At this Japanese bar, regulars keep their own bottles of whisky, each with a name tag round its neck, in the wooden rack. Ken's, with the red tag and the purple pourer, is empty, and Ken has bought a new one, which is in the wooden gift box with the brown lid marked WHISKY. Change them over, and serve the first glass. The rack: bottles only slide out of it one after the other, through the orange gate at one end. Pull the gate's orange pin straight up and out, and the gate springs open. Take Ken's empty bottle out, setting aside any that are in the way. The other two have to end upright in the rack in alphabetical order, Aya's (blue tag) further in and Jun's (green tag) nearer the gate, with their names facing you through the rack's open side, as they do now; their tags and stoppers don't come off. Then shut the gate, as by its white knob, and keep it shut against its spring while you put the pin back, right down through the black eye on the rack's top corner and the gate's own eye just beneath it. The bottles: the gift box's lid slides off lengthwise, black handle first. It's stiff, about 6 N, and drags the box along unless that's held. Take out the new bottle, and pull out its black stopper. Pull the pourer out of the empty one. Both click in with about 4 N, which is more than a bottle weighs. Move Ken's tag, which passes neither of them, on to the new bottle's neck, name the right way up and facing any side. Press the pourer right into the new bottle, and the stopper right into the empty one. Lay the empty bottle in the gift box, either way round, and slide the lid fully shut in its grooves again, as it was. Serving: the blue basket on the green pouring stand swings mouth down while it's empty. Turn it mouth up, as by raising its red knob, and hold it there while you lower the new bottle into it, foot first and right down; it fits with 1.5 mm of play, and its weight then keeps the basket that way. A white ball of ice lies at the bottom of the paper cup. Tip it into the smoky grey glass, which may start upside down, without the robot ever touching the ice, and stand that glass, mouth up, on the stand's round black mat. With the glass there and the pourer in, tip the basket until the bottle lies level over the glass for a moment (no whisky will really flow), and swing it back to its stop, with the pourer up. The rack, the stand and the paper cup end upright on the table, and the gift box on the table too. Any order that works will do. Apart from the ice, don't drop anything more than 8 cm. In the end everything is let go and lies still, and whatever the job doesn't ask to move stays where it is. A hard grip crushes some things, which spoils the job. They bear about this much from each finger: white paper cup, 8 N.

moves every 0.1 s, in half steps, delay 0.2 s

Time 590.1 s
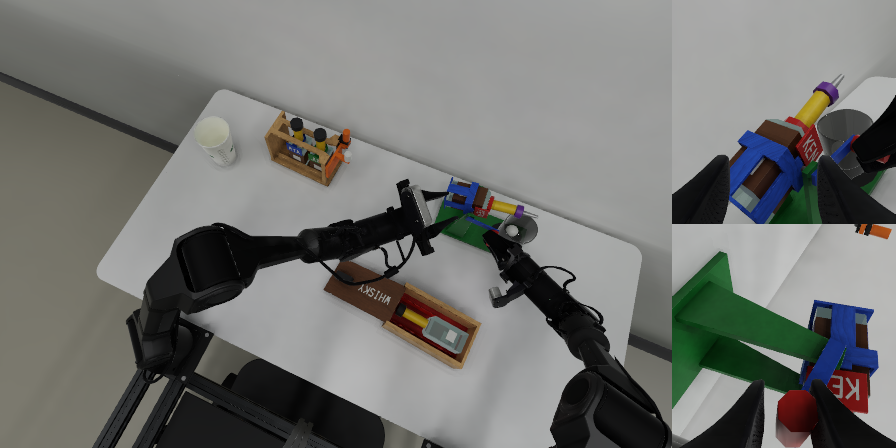C570 R584688313453530583461409512022 L560666320591515538534524409042

R498524496492502501500
R498520496495502502500
R498514496
R501508497
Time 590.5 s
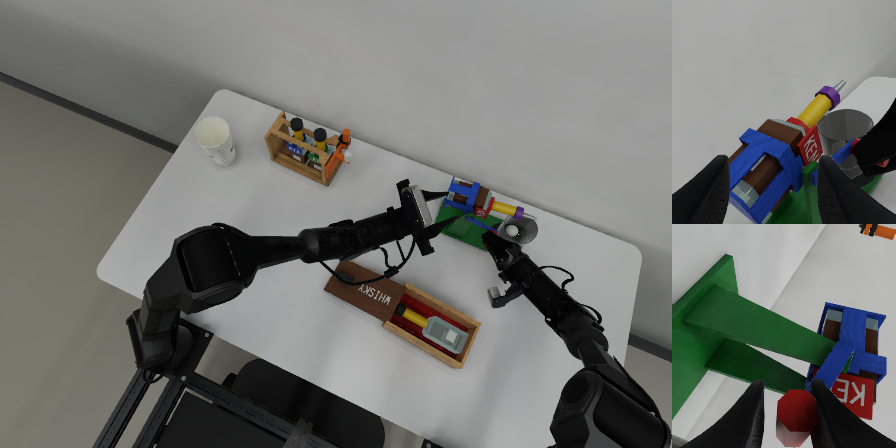C570 R584690312454532583461409514022 L560666320591515538534524409042

hold
hold
hold
hold
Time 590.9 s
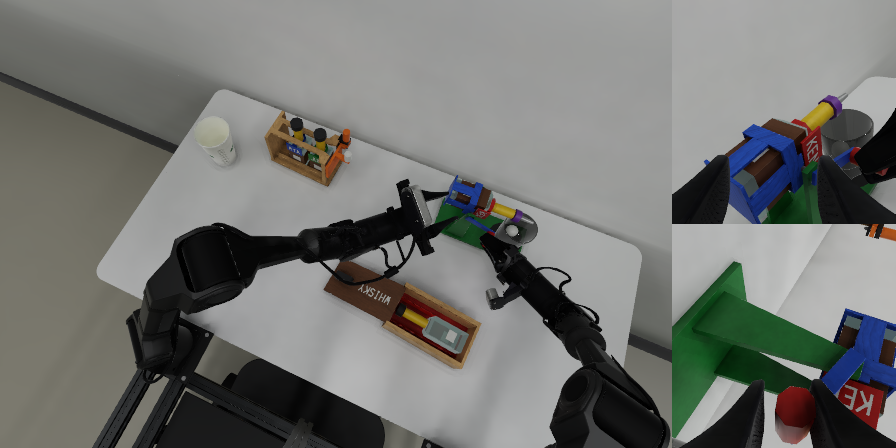C570 R584691312454533582462409515022 L560666320591515538534524409042

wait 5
R504482498501500502500
R507464497502500504500
R505448498503500507500
R503434497505500506500
R492428501508496508500
R482428504508496508500
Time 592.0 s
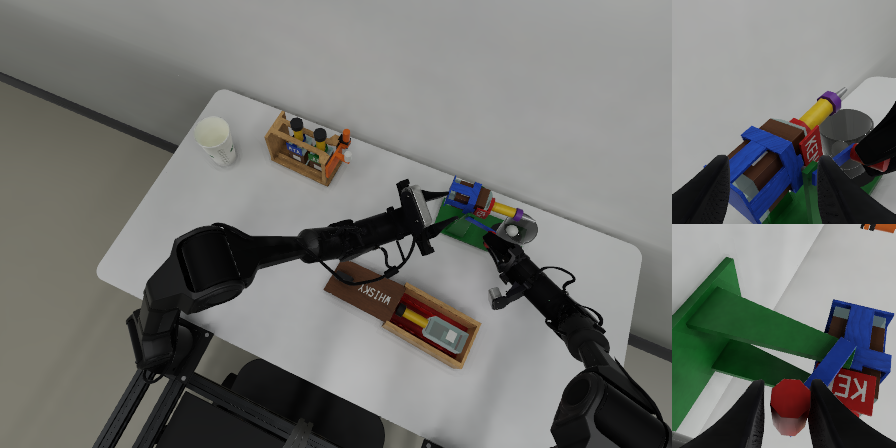C570 R585686312454531583466407516022 L560666320591515538534524409042

R476432506508494508500
R473440508507494506500
R471448509507494506500
R471452509508496503500
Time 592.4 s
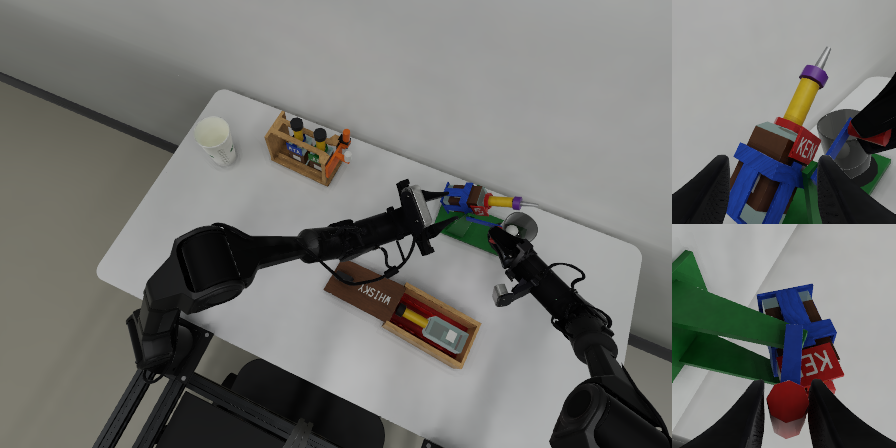C570 R583679313453528584470406515022 L560666320591515538534524409042

R479462507507496501500
R486470504505498502500
R494478501
R496480500
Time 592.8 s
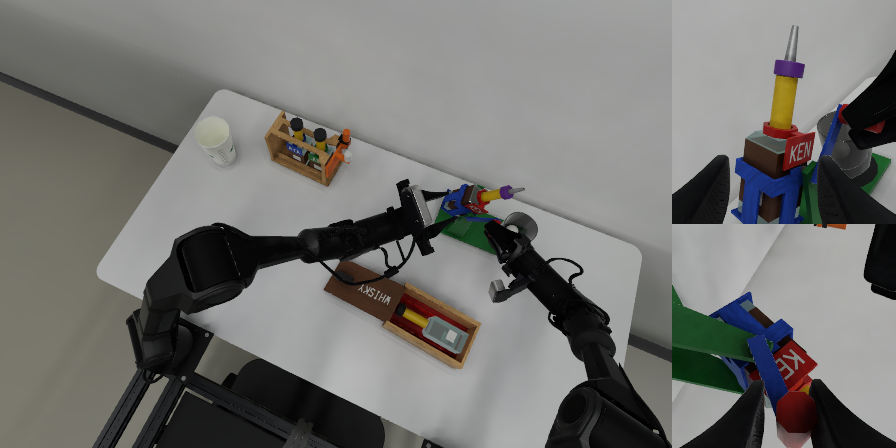C570 R580676314452526584471405513022 L560666320591515538534524409042

R496482500
R496480502
R496484500
R496488502
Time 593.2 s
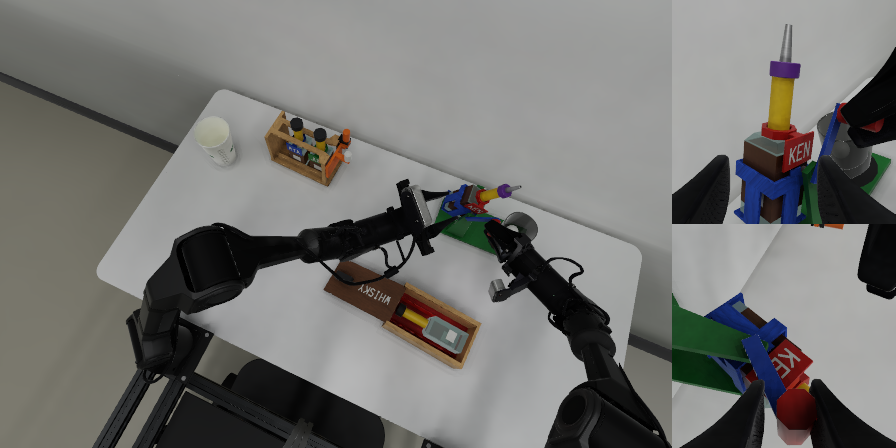C570 R580675314452526584471405513022 L560666320591515538534524409042

R498494501
hold
hold
R500498500502498499514 L489512474501496508500
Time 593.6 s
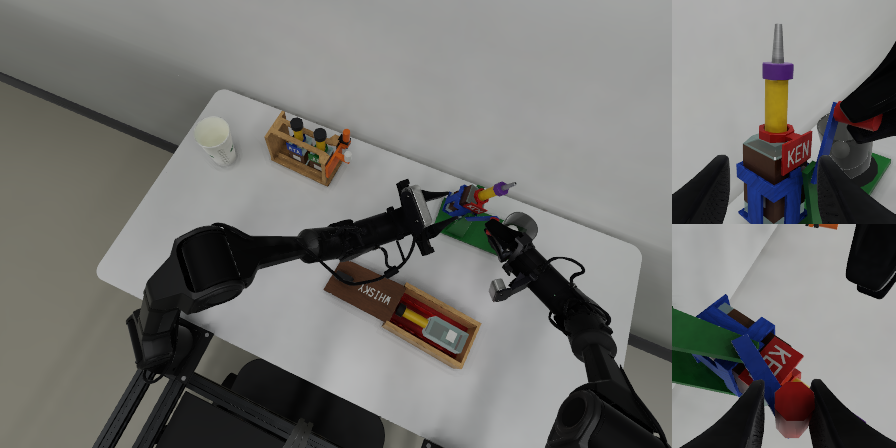C570 R580674314452525584471405512022 L560666320591515538534524409042

R501498502502500499514 L479522448505492517500
R500498500502500499507 L482520453505492515500
L475530448504496524500
L462540449499496533500
